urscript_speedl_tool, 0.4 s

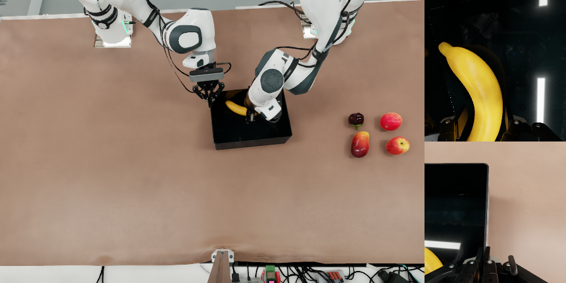R -55 937 476, 6 80 -60, -100 0 -10, 6. L 103 998 470, -11 98 18, -6 18 -98, 53. Camera 1028, -5 95 32, 100 5 0

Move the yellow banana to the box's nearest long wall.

speedl(in_tool([0.000, 0.000, 0.000, 0.00, 0.00, 0.00]), a=5) # right
rq_move(245) # right
speedl(in_tool([0.000, 0.000, -0.007, 0.00, 0.00, 0.00]), a=5) # left
rq_move(103) # left
